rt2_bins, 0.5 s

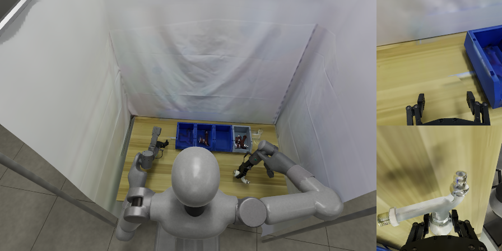R 280 -266 82, -23 39 -89, -92 21 33, 37. L 458 218 89, 80 -12 -58, -15 -99 0, 70. Camera -190 33 1282, 55 1 -84, 7 -100 3

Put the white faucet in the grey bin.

0 149 124 170 101 127 90 165 128 128 128 128 128 128 0
